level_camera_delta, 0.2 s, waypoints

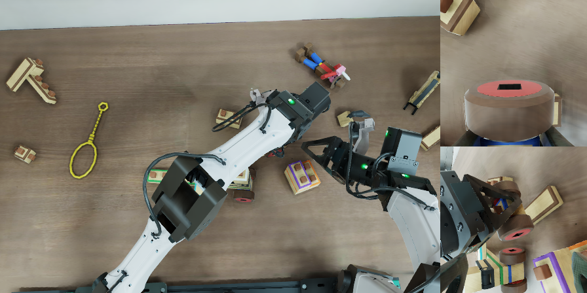R 214 777 274, -68 55 49, 57 81 -11, 74. L 119 834 338, -8 96 26, 94 -1 35, 31. Camera 896, 0 94 35, 100 0 0

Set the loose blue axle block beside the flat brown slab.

R500500500500500500501 L501501498501499501469
